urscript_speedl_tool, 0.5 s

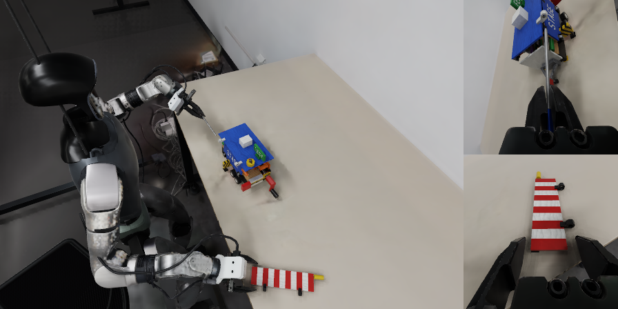R 58 778 231, 89 46 -2, -11 17 -98, 59. L -104 668 729, 78 51 -36, -62 72 -32, 4. Camera 792, 0 77 64, 100 0 0

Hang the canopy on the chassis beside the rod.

speedl(in_tool([0.005, 0.001, 0.000, 0.00, 0.01, 0.00]), a=5) # right
rq_move(81) # right
speedl(in_tool([0.000, 0.000, 0.000, 0.00, 0.00, 0.00]), a=5) # left
rq_move(255) # left
